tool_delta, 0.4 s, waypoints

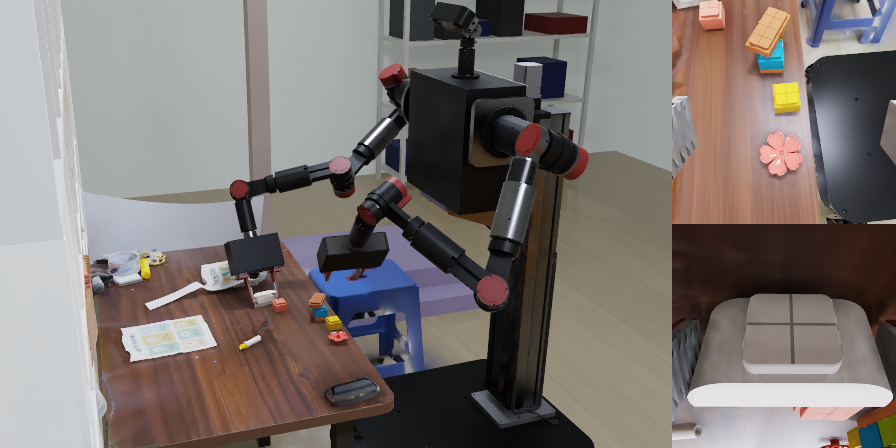R -189 882 1861, 24 87 -44, 88 0 47, 63. L 16 721 1640, -17 73 66, 97 0 25, 69. Camera 904, 0 34 94, 100 0 0

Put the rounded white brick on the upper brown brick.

R497500494502501500489 L500500500501500500499
